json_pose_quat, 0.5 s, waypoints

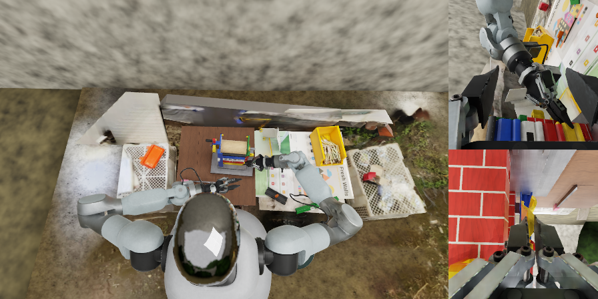R 409 -130 96, 5 86 -51, -100 6 -1, 6. L 277 -97 223, 26 -96 -13, -28 6 -96, 63. Camera 63 -34 1337, 33 1 -94, 3 -100 0
{"right": {"position": [0.409, -0.130, 0.096], "rotation": [0.362, -0.597, 0.631, 0.338], "gripper": 0.006}, "left": {"position": [0.277, -0.097, 0.223], "rotation": [0.000, -0.194, 0.727, -0.658], "gripper": 0.063}}

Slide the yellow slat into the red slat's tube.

{"right": {"position": [0.409, -0.123, 0.097], "rotation": [0.363, -0.597, 0.630, 0.339], "gripper": 0.000}, "left": {"rotation": [0.000, -0.195, 0.728, -0.658], "gripper": 0.064}}
